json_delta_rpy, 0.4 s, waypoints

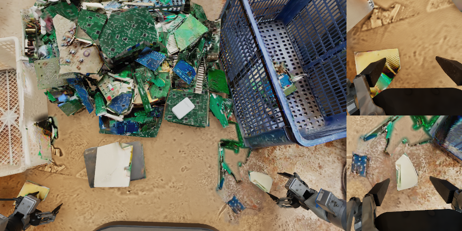R 198 -430 68, 19 28 -94, 82 -57 0, 87. L 109 419 17, 32 -13 -94, -38 -93 0, 101. Camera 301 8 796, 19 -5 -98, 4 -100 6

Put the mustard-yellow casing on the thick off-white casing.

{"right": {"position": {"x": 0.0, "y": -0.1, "z": 0.0}, "rotation": {"roll": 0.1, "pitch": 0.0, "yaw": 0.0}}, "left": {"position": {"x": 3.6, "y": 4.5, "z": 25.5}, "rotation": {"roll": -0.3, "pitch": -0.5, "yaw": 0.2}}}
